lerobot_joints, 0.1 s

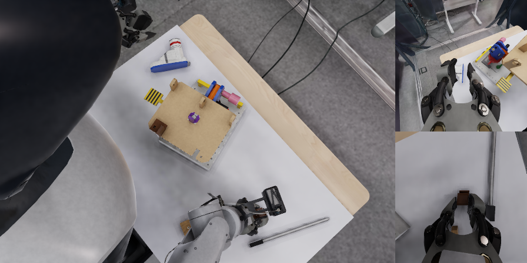R joints -105 -75 72 -99 -68 41 27, 308 -253 37, 56 -23 -79, -37 -93 0, 25. L joints 8 -11 42 -118 15 21 25, 374 269 250, 80 -37 -47, -42 -91 0, 22. Camera 142 -192 1115, 17 20 -96, 76 -65 0
{"right_j1.pos": -104.7, "right_j2.pos": -74.6, "right_j3.pos": 71.7, "right_j4.pos": -98.5, "right_j5.pos": -67.6, "right_j6.pos": 41.3, "right_j7.pos": 27.2, "right_grip.pos": 21, "left_j1.pos": 8.2, "left_j2.pos": -11.2, "left_j3.pos": 41.9, "left_j4.pos": -117.8, "left_j5.pos": 15.0, "left_j6.pos": 21.0, "left_j7.pos": 25.5, "left_grip.pos": 18}

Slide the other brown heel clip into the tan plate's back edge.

{"right_j1.pos": -104.8, "right_j2.pos": -74.7, "right_j3.pos": 71.8, "right_j4.pos": -98.6, "right_j5.pos": -67.6, "right_j6.pos": 41.4, "right_j7.pos": 27.5, "right_grip.pos": 0, "left_j1.pos": 8.2, "left_j2.pos": -11.2, "left_j3.pos": 41.9, "left_j4.pos": -117.8, "left_j5.pos": 15.0, "left_j6.pos": 21.0, "left_j7.pos": 25.5, "left_grip.pos": 19}
